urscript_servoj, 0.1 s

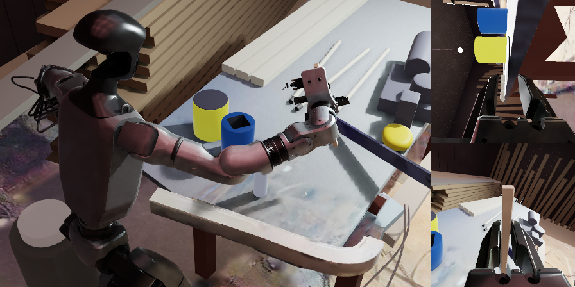R joints -62 -71 9 46 51 -2 68, 399 -271 303, 76 65 -2, 62 -72 31, 11. L joints -22 76 -90 13 38 -2 82, 170 188 0, 73 -68 0, 0 0 -100, 27. Camera -428 -830 957, 51 56 -65, 74 -67 0
servoj([-1.0876, -1.2438, 0.1593, 0.7997, 0.8820, -0.0334, 1.1818]) # right
rq_move(221) # right
servoj([-0.3877, 1.3200, -1.5621, 0.2291, 0.6691, -0.0407, 1.4391]) # left
rq_move(172) # left

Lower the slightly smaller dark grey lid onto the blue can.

rq_move(255) # right
servoj([-0.3314, 1.3176, -1.4601, 0.2273, 0.7162, -0.0803, 1.3991]) # left
rq_move(170) # left
